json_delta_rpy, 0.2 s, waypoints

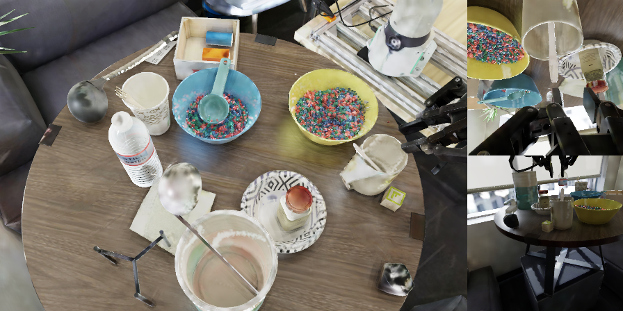R 500 230 183, 47 -50 -72, 76 65 3, 30. Camera 892 263 679, -32 -34 -89, -73 68 0

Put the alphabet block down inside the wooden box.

{"arm": {"position": {"x": -15.6, "y": 52.6, "z": -35.3}, "rotation": {"roll": 8.8, "pitch": 8.0, "yaw": -11.7}, "grip": 0.38}}
